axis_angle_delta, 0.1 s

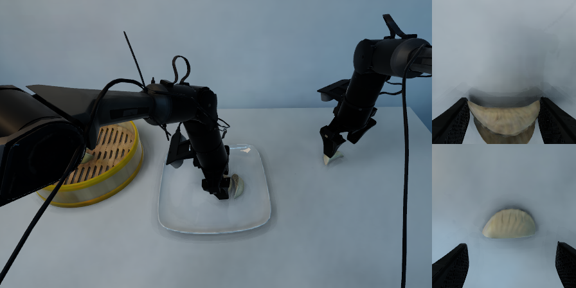R 431 -301 55, 0 0 -100, 51 -86 0, 74. L 350 -22 25, -1 -22 -97, 100 -5 0, 58. Camera -27 -13 513, 72 0 -70, -1 -100 -2

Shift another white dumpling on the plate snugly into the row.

right position: 0.0 0.0 0.0; rotation: -0.25 0.95 -0.18 0.1; gripper: 7.5
left position: 0.0 0.0 -0.3; rotation: 0.77 -0.57 0.27 0.3; gripper: 5.3
